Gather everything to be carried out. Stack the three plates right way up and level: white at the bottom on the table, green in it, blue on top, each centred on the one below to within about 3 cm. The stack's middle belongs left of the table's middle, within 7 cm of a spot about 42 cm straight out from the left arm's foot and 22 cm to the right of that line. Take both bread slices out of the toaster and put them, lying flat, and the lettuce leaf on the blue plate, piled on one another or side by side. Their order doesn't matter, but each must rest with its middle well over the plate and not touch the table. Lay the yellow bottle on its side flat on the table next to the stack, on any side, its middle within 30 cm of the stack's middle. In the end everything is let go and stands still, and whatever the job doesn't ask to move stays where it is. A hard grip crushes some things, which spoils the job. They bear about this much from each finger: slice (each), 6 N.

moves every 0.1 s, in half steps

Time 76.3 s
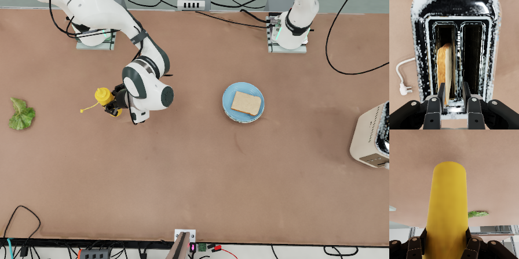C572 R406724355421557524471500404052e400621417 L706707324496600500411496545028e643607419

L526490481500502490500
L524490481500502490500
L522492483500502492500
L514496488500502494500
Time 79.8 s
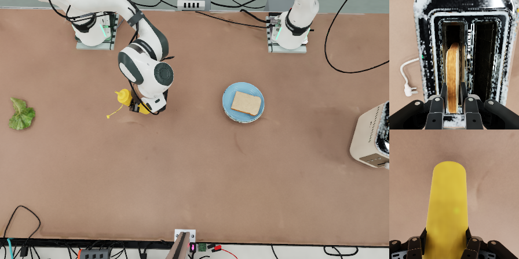C572 R432732358452587516491513401052e394613423 L709713323501600501411501546021e643609417

R588526508507476450490 L506516484
R590524510507476450490 L506516484498498502495
R592522508507476448490 L506516482498498502495
R592522508507476448490 L504514484498498502495
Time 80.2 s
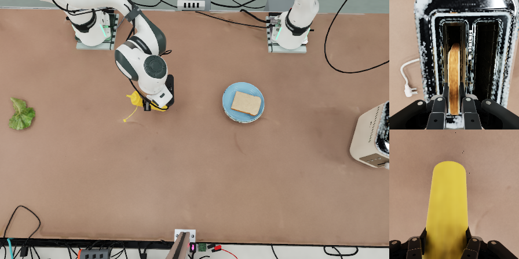C572 R447736359475596514505516401052e391611424 L709714322501600500411501546016e643609416

R590520508507476450490 L504510486
R590520508505476450490 L504498488
R592522510505476450490 L502486490
R594522510505476450490 L500456494
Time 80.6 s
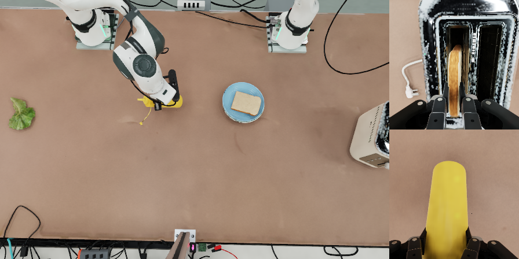C572 R461739361500599515519515403052e388611423 L710714321501600500411501545016e644609416

R596524508505476448490 L498428496
R600526506505476448490 L500402498
R604532501507476448490 L500386504
R608536501507476448490 L500376510
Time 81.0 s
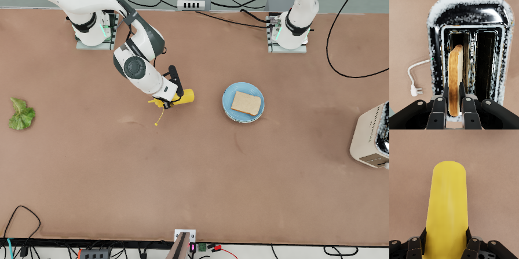C572 R473740364522596518533510406052e386612421 L710704318500600499411500546017e644609416

R612538499507478446490 L500374518
R612542497507478446490 L499386522
R604544495507480450490 L501402524
R586536490507486460490 L501428526506496498500
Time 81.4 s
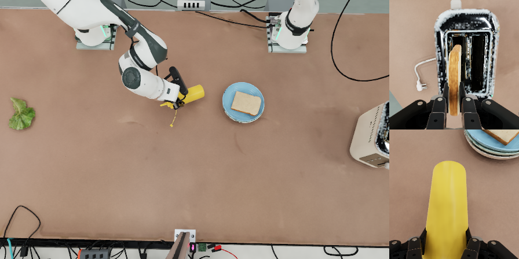C572 R485746367541588523544504410052e384618412 L709690317499600497411500546016e644608418

R572536482505490470490 L501454528506496498500
R560536479505494476490 L503470528506498496500
R552530479504496480490 L503478528506498496500
R546528481504498484490 L503480528506498496500
